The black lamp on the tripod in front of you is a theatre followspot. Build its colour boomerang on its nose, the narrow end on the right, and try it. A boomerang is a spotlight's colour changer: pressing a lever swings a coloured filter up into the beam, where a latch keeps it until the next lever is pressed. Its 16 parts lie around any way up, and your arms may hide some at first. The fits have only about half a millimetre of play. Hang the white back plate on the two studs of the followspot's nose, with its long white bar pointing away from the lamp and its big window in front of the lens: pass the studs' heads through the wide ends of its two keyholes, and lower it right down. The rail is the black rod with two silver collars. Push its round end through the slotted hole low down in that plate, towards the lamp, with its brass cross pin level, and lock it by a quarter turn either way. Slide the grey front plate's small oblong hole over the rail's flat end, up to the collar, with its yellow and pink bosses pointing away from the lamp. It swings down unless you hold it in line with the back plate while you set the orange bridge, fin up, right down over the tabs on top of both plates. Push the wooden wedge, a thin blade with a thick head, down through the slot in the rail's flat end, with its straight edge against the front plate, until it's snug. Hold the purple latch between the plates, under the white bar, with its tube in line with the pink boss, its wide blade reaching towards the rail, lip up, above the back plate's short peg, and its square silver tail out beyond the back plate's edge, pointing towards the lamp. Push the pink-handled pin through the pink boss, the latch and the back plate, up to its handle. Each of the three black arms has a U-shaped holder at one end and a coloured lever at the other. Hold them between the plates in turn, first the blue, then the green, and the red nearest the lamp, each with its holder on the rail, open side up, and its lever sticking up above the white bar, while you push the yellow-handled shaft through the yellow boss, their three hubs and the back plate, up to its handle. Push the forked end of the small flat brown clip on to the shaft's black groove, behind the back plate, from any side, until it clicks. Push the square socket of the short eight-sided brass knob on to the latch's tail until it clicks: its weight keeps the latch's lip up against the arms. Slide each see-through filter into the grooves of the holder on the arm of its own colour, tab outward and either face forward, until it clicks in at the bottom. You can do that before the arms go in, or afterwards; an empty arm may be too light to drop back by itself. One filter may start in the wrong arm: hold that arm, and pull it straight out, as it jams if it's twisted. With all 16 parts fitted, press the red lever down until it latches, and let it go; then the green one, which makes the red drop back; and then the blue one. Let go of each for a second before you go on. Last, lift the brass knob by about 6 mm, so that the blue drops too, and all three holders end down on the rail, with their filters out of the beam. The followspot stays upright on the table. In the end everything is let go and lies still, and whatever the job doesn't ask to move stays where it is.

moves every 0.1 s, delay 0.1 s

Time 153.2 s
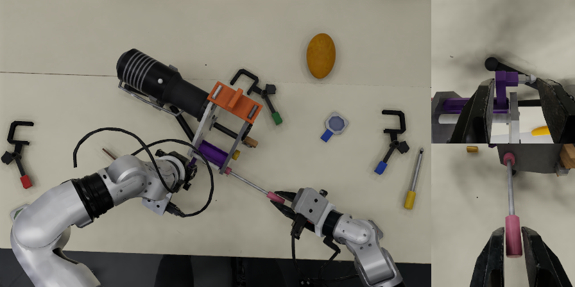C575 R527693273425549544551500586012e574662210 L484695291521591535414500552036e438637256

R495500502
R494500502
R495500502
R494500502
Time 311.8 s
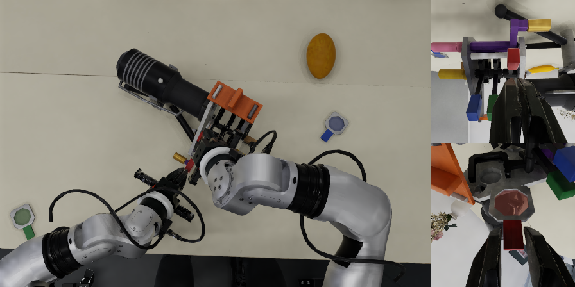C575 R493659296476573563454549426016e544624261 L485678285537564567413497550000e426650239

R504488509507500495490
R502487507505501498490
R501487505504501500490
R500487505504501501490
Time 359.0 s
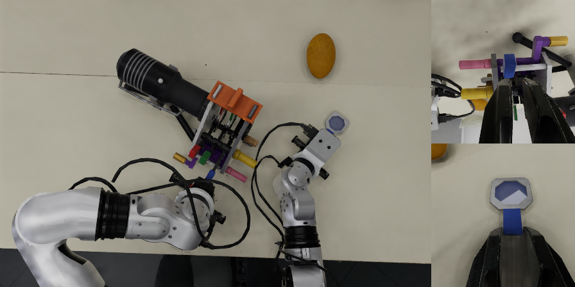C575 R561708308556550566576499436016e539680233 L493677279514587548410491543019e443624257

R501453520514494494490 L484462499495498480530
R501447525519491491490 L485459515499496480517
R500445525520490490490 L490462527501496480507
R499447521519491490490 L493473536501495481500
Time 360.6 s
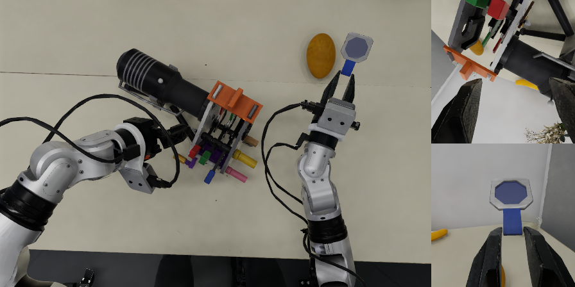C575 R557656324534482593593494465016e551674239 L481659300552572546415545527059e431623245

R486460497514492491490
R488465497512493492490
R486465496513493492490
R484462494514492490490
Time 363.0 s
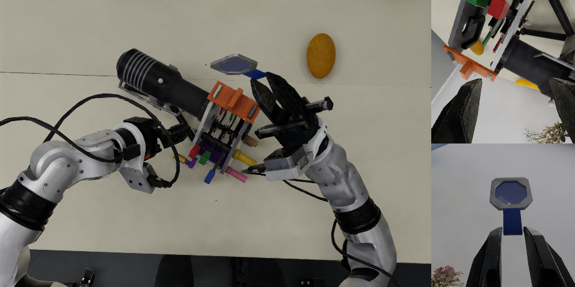C575 R511609300437436544570429497016e562659246 L481659300553571546415545528059e431623245

R479496470514491484490
R479496469514491484490
R481500470514491484490
R483502471514492484490
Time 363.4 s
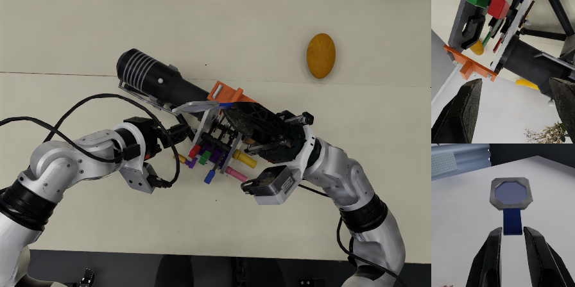C575 R501609290420447527554416493016e563655248 L481659300553571546415545528059e431623245

R484505472514492484490
R485506473513493484490
R487508474513493484490
R489510476513493484490
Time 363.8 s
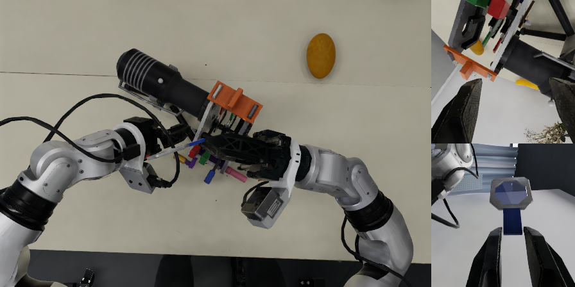C575 R494613280407464511534407485016e564651249 L481659300553571546415545528059e431623245

R491513477514493484490
R492514478514494484490
R494515481514495484490
R495515482514495484490
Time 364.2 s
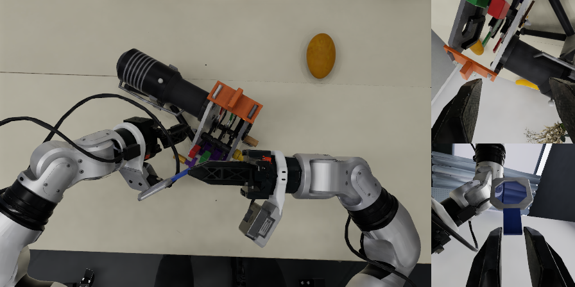C575 R490618273402482500517405474016e565648250 L481659300553571546415545528059e431623245

R497517485514495484490
R498518486514496483490
R499519488514496483490
R500519489514497484490
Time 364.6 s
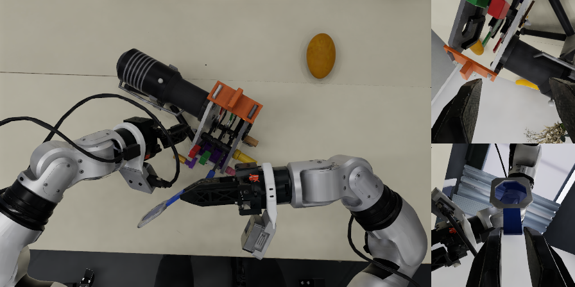C575 R487627266401509491495409458016e565643251 L481659300553571546415545528059e431623245

R502519493514497484490
R504518495515497484490
R505518498515497484490
R506518500514498484490
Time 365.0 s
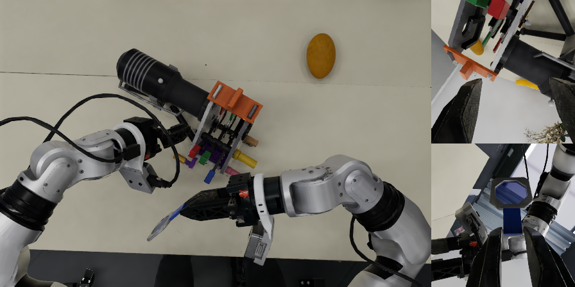C575 R487636262406533490478421443016e565639252 L481659300553571546415545528059e431623245

R507518503515499485490
R507517504515499485490
R508516506516499485490
R508514508516500485490
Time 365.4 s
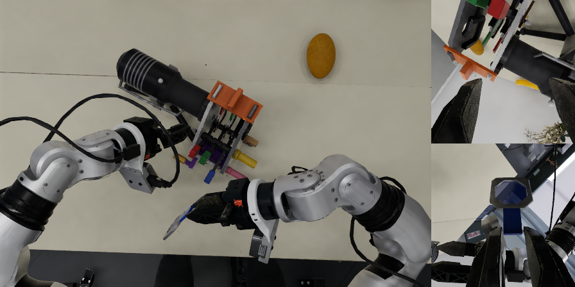C575 R489644262416554494465438430016e564635253 L481659300553571546415545528059e431623245

R509513511516500485490
R509512513517500485490
R509511515517500486490
R509510515517501486490
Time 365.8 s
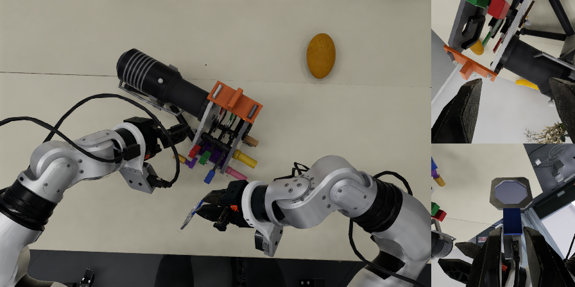C575 R493651265430571505455462419016e563631254 L481659300553571546415545528059e431623245

R508507517517501487490
R508505519518501487490
R507503521518501487490
R508501522518502487490
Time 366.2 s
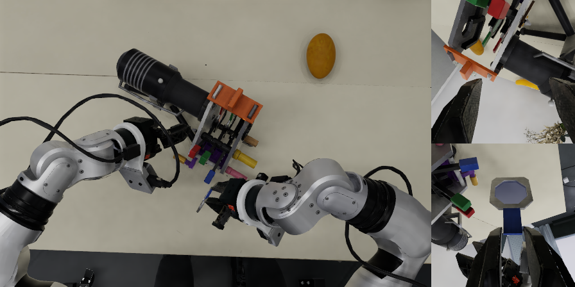C575 R496655270444581520451488414016e560628255 L481659300553571546415545528059e431623245

R507499522519502488490
R506498524519502488490
R504496523518502490490
R503495521516502492490
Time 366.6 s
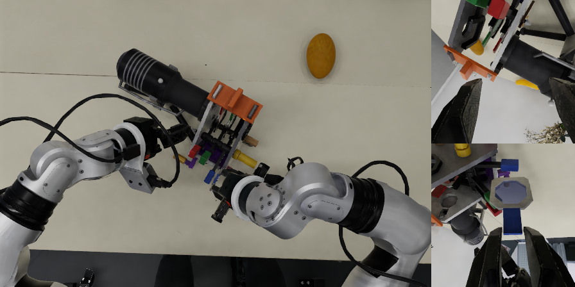C575 R499657277459583538451515414016e557624256 L481659300553571546415545528059e431623245

R503494519513503494490
R500493512509501497490
R500493510507501498490
R500492510507502499490
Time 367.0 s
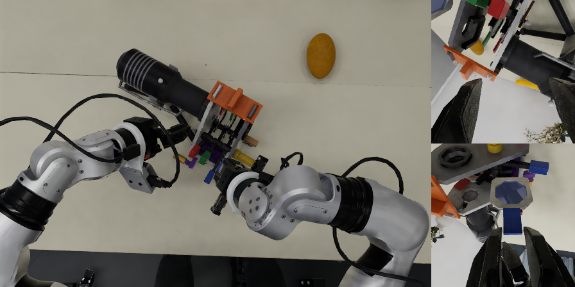C575 R501657282468581549453532418016e555623257 L481659300553571546415545528059e431623245

R499492511508502498490
R499492511508502498490
R499492511508501498490
R499492510507501499490
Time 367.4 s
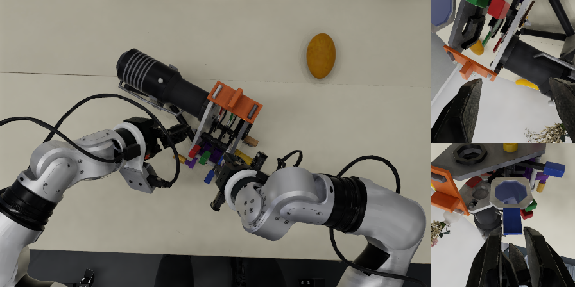C575 R501656285473578556454541421016e554622258 L481659300553571546415545528059e431623245

R499492507504501501490
R498493504502501502490
R498493503501501503490
R498493503501502503490
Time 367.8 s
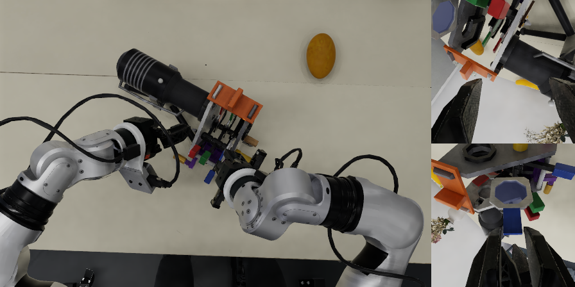C575 R502656286474577559456545422016e553622258 L481659300553571546415545528059e431623245

R498493503501501503490
R498494502501501503490
R499496501
hold
hold
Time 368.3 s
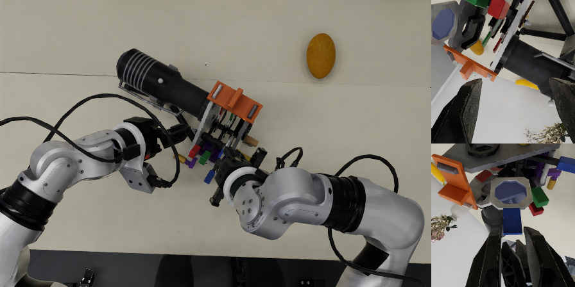C575 R501654287473575560454545423016e553622258 L481659300553571546415545528059e431623245

hold
hold
R501499504503501498490
R502499506505501497490
R503498509507501495490
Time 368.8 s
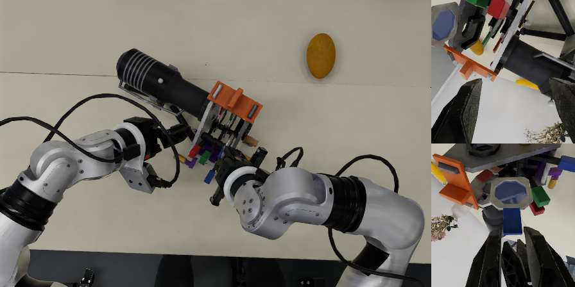C575 R501654287473575560454545424016e553622258 L481659300553571546415545528059e431623245

R503499509507501495490
R503499509507500495490
R503499509507500495490
R502499506505500497490
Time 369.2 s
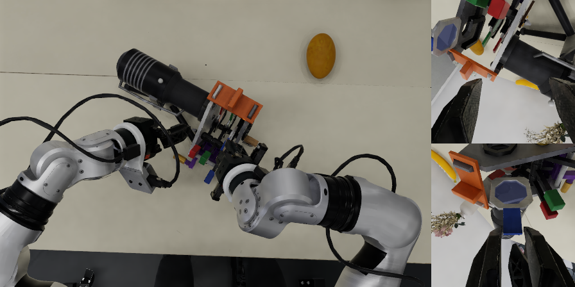C575 R502654290478571567455553428016e552622258 L481659300553571546415545528059e431623245

R501500503502500498490
hold
hold
hold
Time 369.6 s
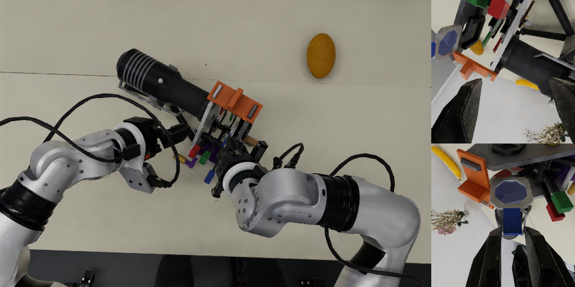C575 R503653291479570569456556430016e552622258 L481659300553571546415545528059e431623245

hold
R501503501
R501505503
R501507504
R501506504
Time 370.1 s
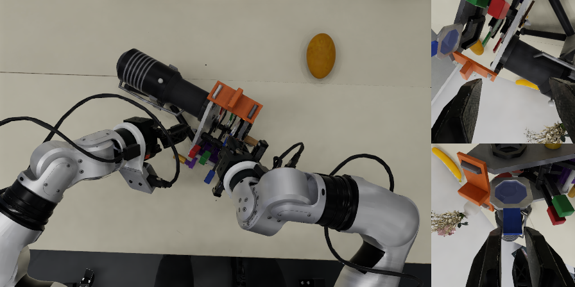C575 R503655292480570569457556430016e552623258 L481659300553571546415545528059e431623245

R501505505500499500490
R500504505
R500502503e501497499
Re501494498
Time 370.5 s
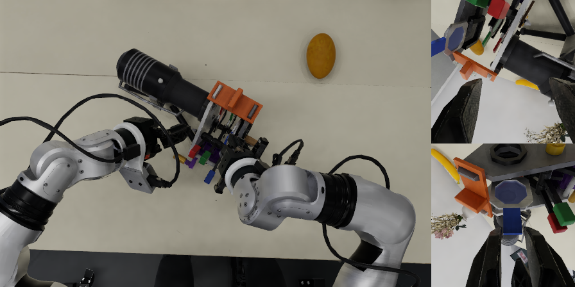C575 R504657293480571568457556429016e552625259 L481659300553571546415545528059e431623245

hold
R499501499
hold
hold
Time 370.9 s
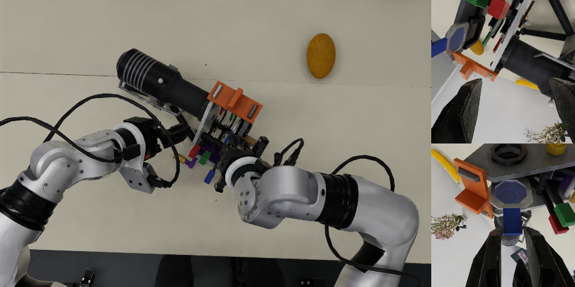C575 R504657294480571568457556429016e552624258 L481659300553571546415545528059e431623245

hold
hold
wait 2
R500503501
R501505503500500499490
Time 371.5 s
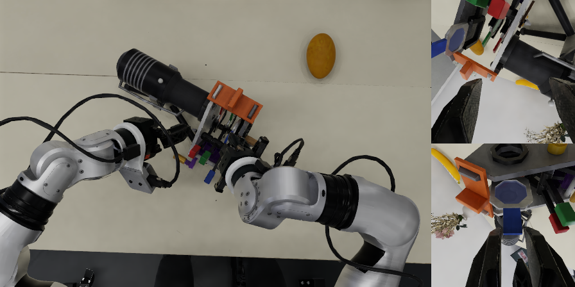C575 R504657294479570568457556429017e553624258 L481659300553571546415545528059e431623245

R501506502
R501507502
R502508503
R501506502
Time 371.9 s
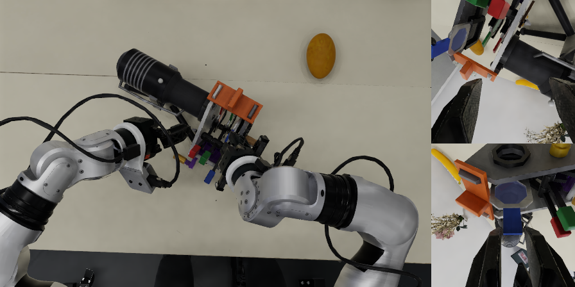C575 R504658295480570569458557430016e553624259 L481659300553571546415545528059e431623245

R500502501e501497499
Re501495499
hold
R499503499
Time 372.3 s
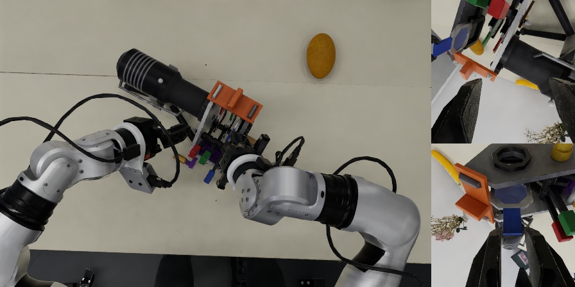C575 R505659295480570568458557429016e553624258 L481659300553571546415545528059e431623245

hold
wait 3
R501505502
R503508505
R504511507
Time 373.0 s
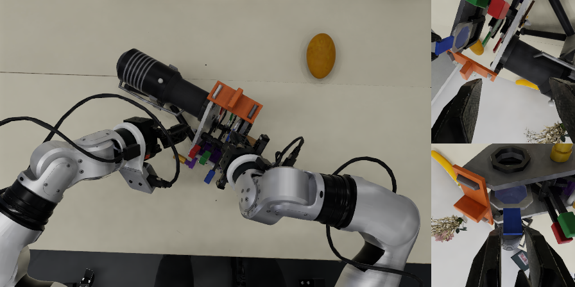C575 R505660295480570569457557430016e553625258 L481659300553571546415545528059e431623245

R503511506
R503510506501500500490
R502508505
R502507504
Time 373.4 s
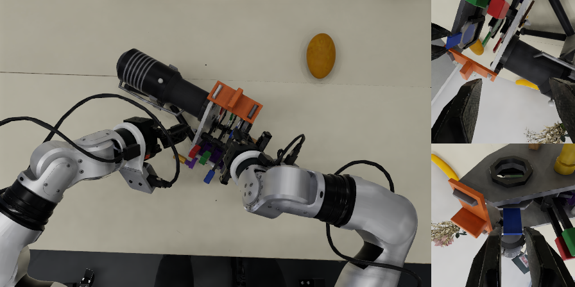C575 R506664298481570569457557430016e554628259 L481659300553571546415545528059e431623245

R502507504
R502507504
R502507504e503500498
R501505503e503498499
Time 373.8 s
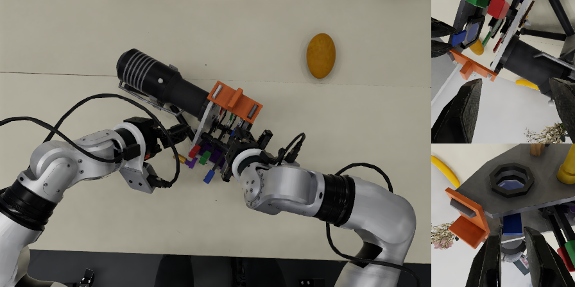C575 R507667299481570569457557430017e555630259 L481659300552571546415545528059e431623245

R501503501
R501502500
R501502500
R501502500
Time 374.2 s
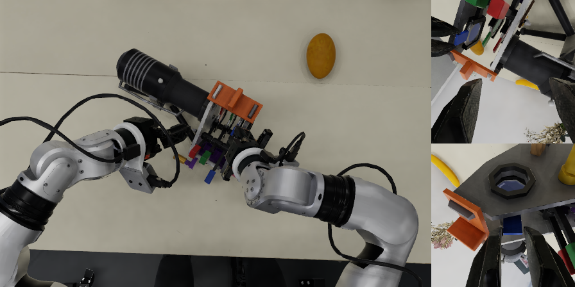C575 R507667300480569569457557430016e555630258 L481659300552571546415545528059e431623245

R501502500
R501502500
R501502500
R501502500
R501502500
R501502500
R501502500
R501502500
R501502500
R501501500
R500500500
R500500500500500500523
R500500500500500500523
R499499500500500500519
R499498500
